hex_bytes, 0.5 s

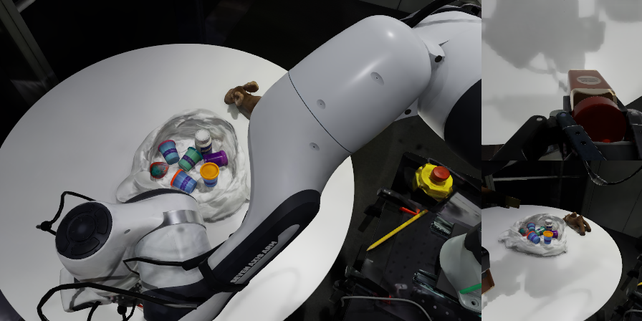R -179 739 165, 0 100 0, 90 0 -44, 43. Camera 866, 0 84 55, 100 0 0

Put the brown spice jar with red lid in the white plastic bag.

97776A75D7F6808850F5E
